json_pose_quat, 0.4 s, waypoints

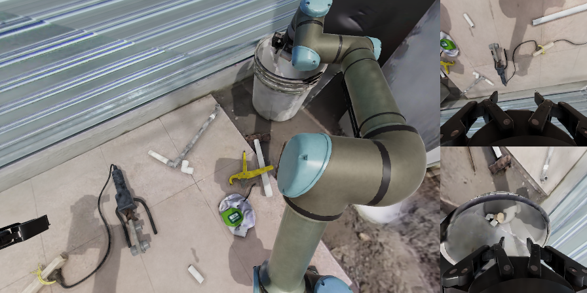R 797 -519 306, 45 -16 -88, 66 72 21, 57. L 370 337 413, 46 1 -89, 0 100 1, 88. Camera 162 -28 899, 46 -16 -87, -33 -95 0
{"right": {"position": [0.797, -0.519, 0.306], "rotation": [0.244, 0.375, 0.894, 0.015], "gripper": 0.057}, "left": {"position": [0.370, 0.337, 0.413], "rotation": [0.239, 0.000, 0.971, 0.004], "gripper": 0.088}}

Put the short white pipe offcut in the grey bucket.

{"right": {"position": [0.795, -0.503, 0.355], "rotation": [0.245, 0.375, 0.894, 0.015]}}
